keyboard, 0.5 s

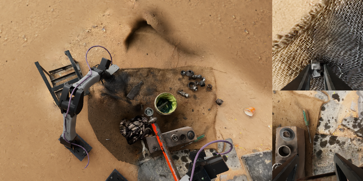R 320 834 -132, 38 92 11, 27 0 -96, 53. L -186 1079 389, 20 95 22, 74 0 -67, 20. Camera 1100, 0 97 26, 100 0 0

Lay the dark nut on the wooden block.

R> x1 L> d11 r60 s23 e2 x5
